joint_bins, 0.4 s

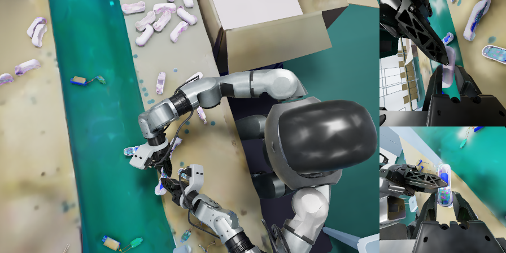R joints -84 -24 34 46 34 61 68, 334 11 121, -6 80 -60, 68 -40 -61, 25. L joints -85 66 -89 -24 -15 26 -6, 334 36 113, 59 -55 -59, -60 19 -78, 21. Camera 266 48 864, -3 -21 -98, -99 16 0

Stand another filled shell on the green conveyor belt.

125 129 132 134 127 125 132 0 128 128 128 127 126 129 131 115
